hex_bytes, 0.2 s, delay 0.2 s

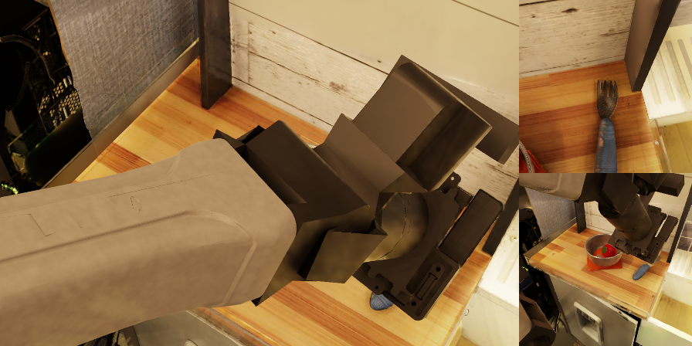R 107 524 293, 46 75 47, 72 0 -69, 62. Camera 605, 0 81 59, 100 0 0

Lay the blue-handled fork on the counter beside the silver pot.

7F57FE8118037F58001A6
